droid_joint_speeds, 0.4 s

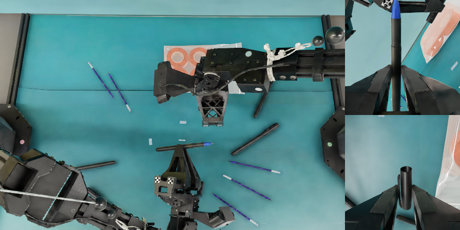R joints -12 16 11 -1 67 -14, 92 -82 78, 1 -7 -100, 100 2 1, 12. L joints -27 55 -19 80 110 -66, -32 -15 104, 99 -9 8, 3 -47 -88, 9. Camera -167 7 801, 30 0 -95, 1 -100 0

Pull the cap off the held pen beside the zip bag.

[0.00, 0.14, 0.12, 0.02, -0.33, -0.02, 1.00, 0.00, 0.00, 0.00, 0.00, 0.00, 0.00, 1.00]
